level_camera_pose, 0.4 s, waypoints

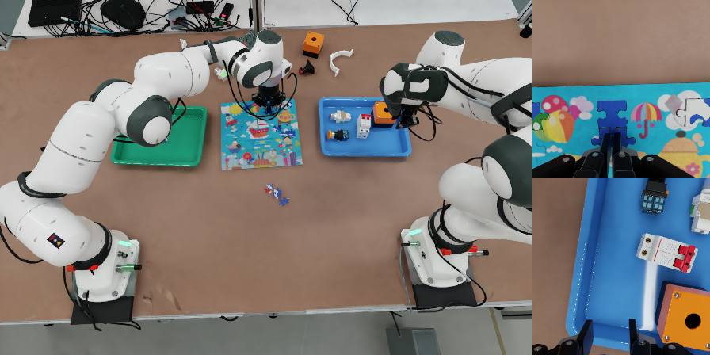R 433 924 621, 0 100 0, -18 0 98, 36. L -5 1056 773, 0 100 -1, 100 0 3, 6. Camera 1076, -1 91 41, 100 1 0
R608731405500600500482500598036 L499764443500600499600500503006

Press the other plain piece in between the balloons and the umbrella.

L499765443500600499600500503005
